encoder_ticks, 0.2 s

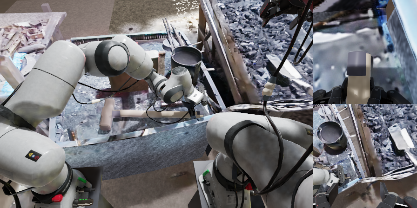R joints -13 -59 -8 -146 -6 111 -3, 319 -440 610, 40 -12 -91, -27 -96 0, 77. L joints -26 68 -27 -90 27 162 31, 409 -285 18, -6 -33 -94, -100 4 5, 40. Camera -213 -30 904, 63 -4 -78, -6 -100 0
1903,1373,1953,387,1979,3314,2017,77,1753,2825,1737,1029,2358,3894,2400,40

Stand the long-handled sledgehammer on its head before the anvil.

1903,1373,1953,387,1979,3314,2017,77,1743,2835,1744,1041,2364,3905,2401,54
